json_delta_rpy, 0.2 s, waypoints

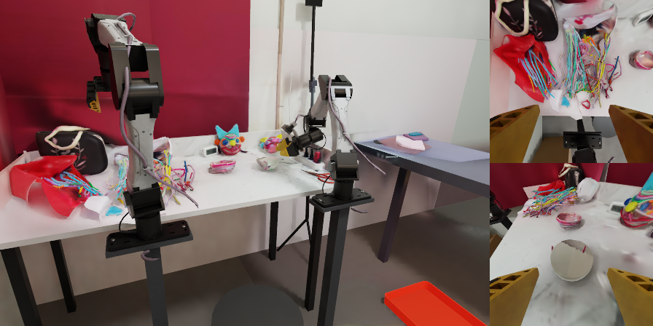R 375 -275 81, 22 90 -37, 95 -28 -12, 94. L 274 355 315, 47 1 -88, -1 -100 -1, 94. Camera -696 323 452, 87 -35 -33, -37 -93 1

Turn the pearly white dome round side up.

{"right": {"position": {"x": 0.4, "y": 7.3, "z": -10.3}, "rotation": {"roll": -0.1, "pitch": 0.5, "yaw": 0.0}}}
